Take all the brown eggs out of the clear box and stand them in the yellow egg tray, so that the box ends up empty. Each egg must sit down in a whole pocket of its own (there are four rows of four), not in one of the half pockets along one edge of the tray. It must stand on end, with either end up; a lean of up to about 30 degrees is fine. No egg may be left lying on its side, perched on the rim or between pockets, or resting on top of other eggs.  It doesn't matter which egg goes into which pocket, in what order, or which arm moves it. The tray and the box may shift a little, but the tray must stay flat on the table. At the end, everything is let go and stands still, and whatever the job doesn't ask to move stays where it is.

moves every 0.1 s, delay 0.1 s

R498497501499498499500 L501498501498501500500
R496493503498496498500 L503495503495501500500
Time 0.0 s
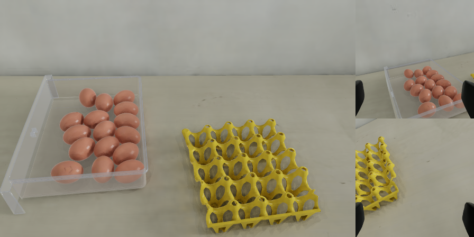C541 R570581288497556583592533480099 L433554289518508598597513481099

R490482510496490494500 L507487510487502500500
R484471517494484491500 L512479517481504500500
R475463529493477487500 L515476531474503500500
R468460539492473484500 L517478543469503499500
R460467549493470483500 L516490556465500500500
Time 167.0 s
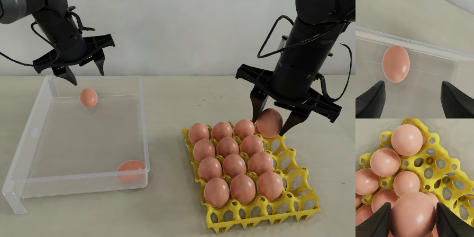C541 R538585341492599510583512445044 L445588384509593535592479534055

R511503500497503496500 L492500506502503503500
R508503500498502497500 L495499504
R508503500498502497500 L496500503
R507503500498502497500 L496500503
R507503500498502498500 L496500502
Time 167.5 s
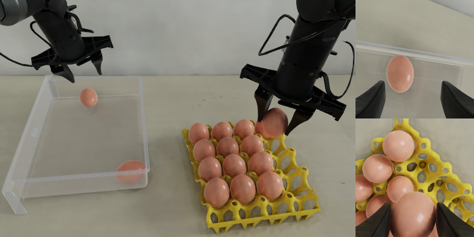C541 R540585341496600508582508443044 L443589387506593537594483528055

R507503500498501498500 L496500502
R507503500498501498500 L496501502
R507503500498502498500 L496500502
R506503500498502498500 L496500502
R506503500498501498500 L496500502
R506502500498501498500 L496500502
R506503500498501498500 L496501501
R506503500498502498500 L495501501
R506503500498501498500 L496501501
R506503500498501498500 L496501501
R506503500498501498500 L497501501
R506503500498501498500 L497501501
R508505502497501497500 L497508501499500501500
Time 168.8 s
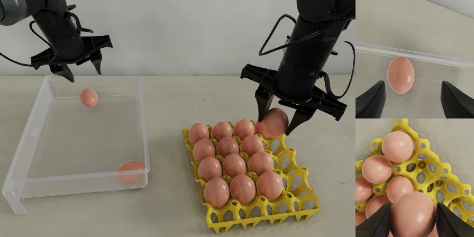C541 R541586341496600508581508442044 L442588387506593537594483528055

R509507504497501498500 L496515501497500501500
R511511509497501498500 L496522501496500501500
R513516513497500498500 L495527500494500502500
R511520511496499498500 L495529500494500501500
R509523507495499498500 L495529500494500501500
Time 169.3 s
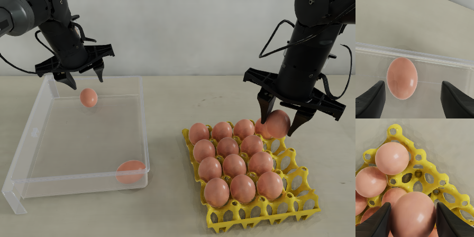C541 R543589344498600505581505441044 L442594388506594535595484528055

R505523503496499499500 L494527502496500501500
R503522501 L495524503
R502518502 L496519503
R501516501 L496515503
R501514501 L496510504
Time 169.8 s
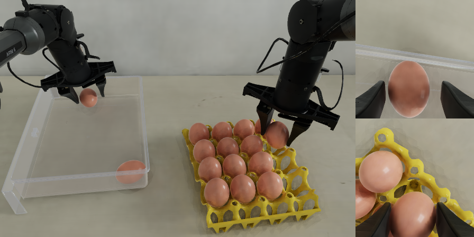C541 R545598346499600500582501442044 L441606388505596529595486529055

R501511500 L497507504
R501508500500501500514 L497504504501500500495
R501505500500501500509 L498501503501500500495
R501504499 L498500502501500500490
R501504499 L498499502501499500490
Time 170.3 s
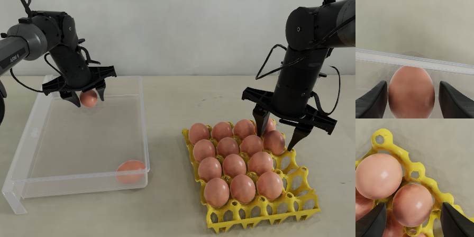C541 R545600346499600500582501442053 L441609389505596529595487529049

R502504499 L498499502501499500490
R502504499 L498500501500500500490
R501504499 L498500501500500500490
R501504499 L497500501500500500495
R501504499 L497500500500499500495
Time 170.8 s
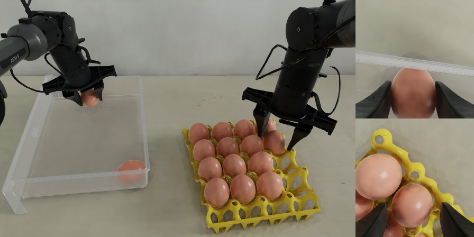C541 R545600346499600500582501442053 L441609389505595530595486529042

R501498499 L498493500501499500495
R501492499501501500500 L498487500502499500505
R498478498503499501500 L498470499504499499500
R494464497505498502500 L499453499506499499500
R482463493509495506500 L507447491505495494500
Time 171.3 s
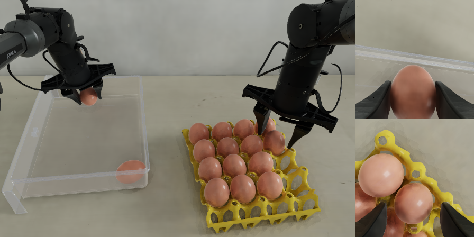C541 R545599346499600501582502442053 L441607389505595530595486529042

R470468488510491510500 L514450481501492490500
R457476484512487514508 L528467464493485484500
R447479485515484516508 L540481450487480478500
R443480485517483517500 L551489438482477474500
R442479486518483518500 L556491434481476472500
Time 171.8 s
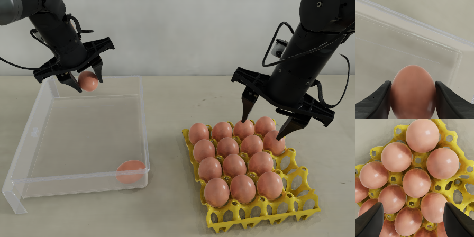C541 R535587341485598513586520454060 L446590380513595529587475542042

R443478486518483518500 L557489435481475471500
R443477486518484518500 L556488436481474471500
R444477485518484518500 L555487436480474471500
R444476485518484518500 L555487436480474471500
R450478486517485517500 L550488443482476473500
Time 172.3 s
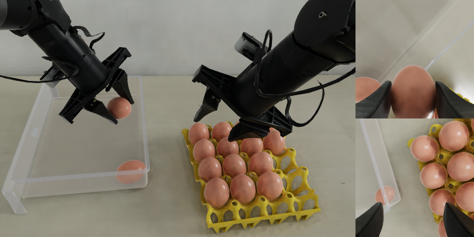C541 R509579333453584528584551485060 L471587349545589512550464579042

R455479488515487515500 L545489449484478476500
R468484491511491511500 L532490465489484483500
R480487495508495507500 L521492478492489488500
R490491498505498504500 L511494490496494494500
R495494499503499502500 L505495495498497497500
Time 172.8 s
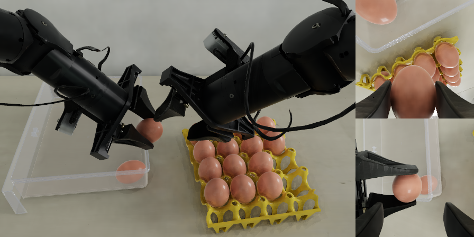C541 R495574329436570530575566506060 L485584333563577511520470593042

R498495499 L503496497
R499496499 L502497497
R499496499 L502497497
R499496499 L502497497
R499496499 L502497497
R499496499 L502498497
R499496499 L502498497
R499496499 L502498497
R499496499 L502498497
R499497500 L502498497
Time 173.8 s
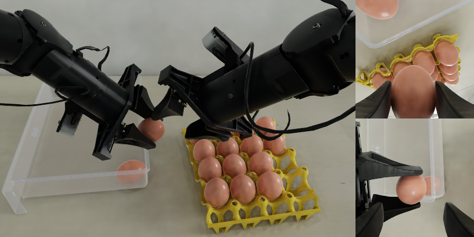C541 R494573329435569531574566508060 L486584333564576511519470594042

L502498497
L501499497
L501499498
hold
hold
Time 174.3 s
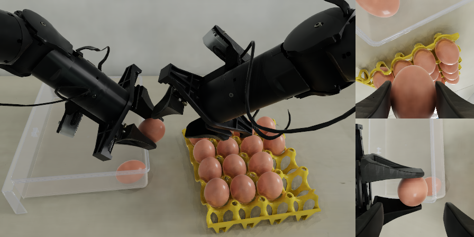C541 R494573329435569532574567508060 L486583332564576511518471594042

hold
R494505503
R488511506
R482518509
R478522513
R479521513
R481518513
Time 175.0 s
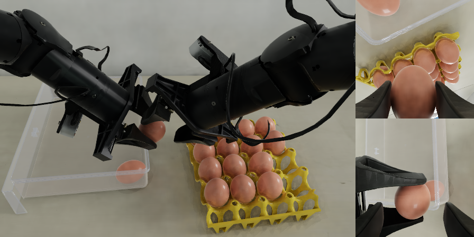C541 R490577331435569532574567508060 L486583332564576511518471594042

R485513510
R489510508
R493506506500500501495
R496503504500500500495
R497502503500500500490
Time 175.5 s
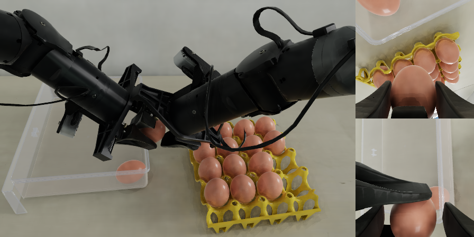C541 R484583333434569532574567508057 L486583332564576511518471594042

R498502503500500500490
R498502502500500500490
R498502502500500500490
R498502502500500500490
R498502502500500500490
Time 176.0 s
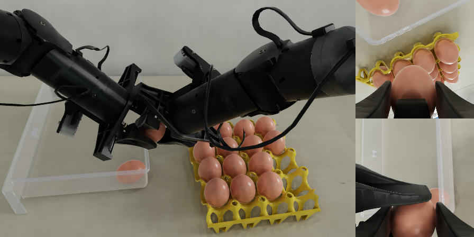C541 R484582334435568532574567508042 L486583332564576512518471594042

R498502502499500500495
R499502502499500500495
R499502502499500500495 L499500500500500500514
R498502501500500500505 L499499500500500500514
R501501500 L495498500500500500509
